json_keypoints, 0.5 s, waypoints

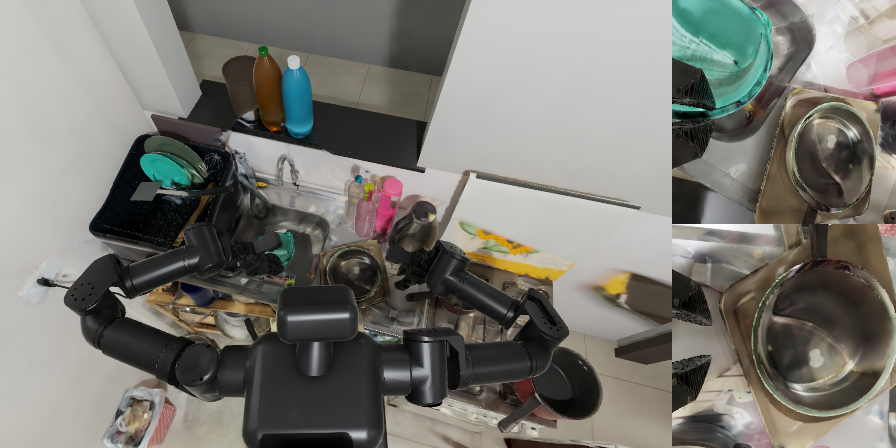R 353 -272 109, 14 26 -96, 95 -29 6, 29. L 376 133 180, 25 -44 -86, -93 -37 -8, 7. Camera -113 -28 1323, 49 -2 -87, -1 -100 2
{"right": {"points": [336.4, -303.7, 223.6, 329.7, -265.3, 107.5, 376.3, -279.6, 110.4]}, "left": {"points": [346.3, 186.0, 284.1, 363.3, 128.4, 179.3, 388.6, 138.4, 181.5]}}

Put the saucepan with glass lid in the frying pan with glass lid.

{"right": {"points": [268.7, -470.5, 223.2, 251.9, -462.0, 101.4, 300.5, -489.2, 105.6]}, "left": {"points": [346.4, 186.0, 284.1, 366.6, 129.7, 179.6, 385.1, 137.1, 181.1]}}
